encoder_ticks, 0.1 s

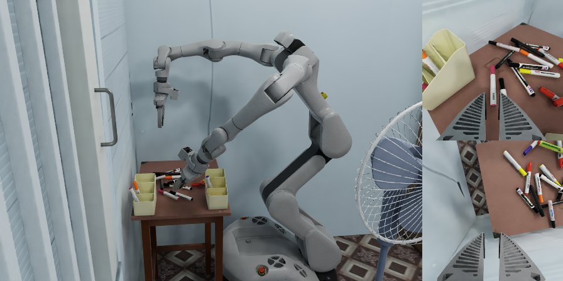R joints 51 -26 -125 -35 -8 70 50, 619 -271 223, 7 1 -100, 20 98 3, 32. L joints -48 68 142 -102 -75 6 -8, 541 206 71, 43 -47 -77, -73 -68 1, 27. Camera 559 1782 870, -10 -93 -34, -99 11 0
2630,1752,625,1648,1962,2848,2614,32,1497,2816,3664,884,1196,2118,1956,27

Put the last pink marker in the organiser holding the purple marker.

2618,1753,636,1697,1927,2891,2578,32,1496,2816,3665,884,1195,2117,1957,27
